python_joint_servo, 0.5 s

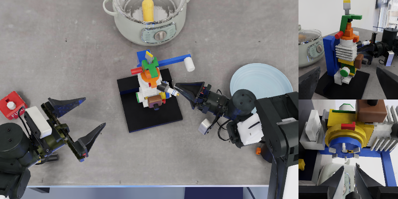R joints 12 121 39 87 -51 -91, 388 -88 102, 46 89 0, -4 2 100, 14. L joints -10 48 23 17 42 7, 264 137 221, 60 -79 -13, -80 -60 1, 80. Camera 2 6 878, 41 -1 -91, -2 -100 0
right.servo_j([0.211, 2.116, 0.672, 1.517, -0.891, -1.586])
right.gripper.move(0.014)
left.servo_j([-0.178, 0.841, 0.398, 0.291, 0.734, 0.116])
left.gripper.move(0.080)

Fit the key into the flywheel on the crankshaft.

right.servo_j([0.230, 2.117, 0.673, 1.515, -0.872, -1.587])
right.gripper.move(0.000)
